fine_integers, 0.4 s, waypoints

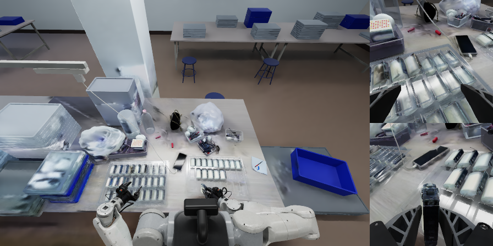R 257 -86 97, 62 56 -55, 53 -81 -24, 21. L 259 394 174, 76 -32 -56, -37 -93 2, 80. Camera -46 59 1202, 64 0 -76, 1 -100 0
25741,-8564,9724,-23560,-5360,-11326,2126,25869,39431,17408,25676,-4853,13584,7960

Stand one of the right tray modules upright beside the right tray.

19561,-11986,8202,-20656,-6925,-14826,536,25869,39431,17408,25676,-4853,13584,7960
